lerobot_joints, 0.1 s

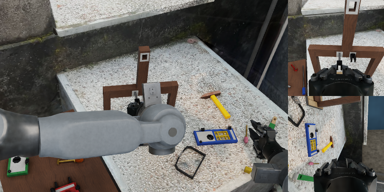R joints -132 1 89 119 -2 -27 -15, 578 -410 185, 94 0 -35, 35 0 94, 25. L joints 138 83 -103 -85 -148 -5 -76, 657 -68 202, 81 9 -58, 12 -99 2, 15. Camera 2 3 869, 71 -10 -69, -7 -100 7
{"right_j1.pos": -132.0, "right_j2.pos": 0.8, "right_j3.pos": 89.4, "right_j4.pos": 118.6, "right_j5.pos": -1.9, "right_j6.pos": -26.9, "right_j7.pos": -15.1, "right_grip.pos": 25, "left_j1.pos": 137.9, "left_j2.pos": 82.5, "left_j3.pos": -102.6, "left_j4.pos": -85.1, "left_j5.pos": -147.5, "left_j6.pos": -5.4, "left_j7.pos": -76.0, "left_grip.pos": 15}

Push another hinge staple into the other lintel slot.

{"right_j1.pos": -132.0, "right_j2.pos": 0.8, "right_j3.pos": 89.4, "right_j4.pos": 118.6, "right_j5.pos": -1.9, "right_j6.pos": -26.9, "right_j7.pos": -15.1, "right_grip.pos": 26, "left_j1.pos": 138.0, "left_j2.pos": 82.7, "left_j3.pos": -102.4, "left_j4.pos": -84.4, "left_j5.pos": -147.3, "left_j6.pos": -5.0, "left_j7.pos": -75.6, "left_grip.pos": 0}
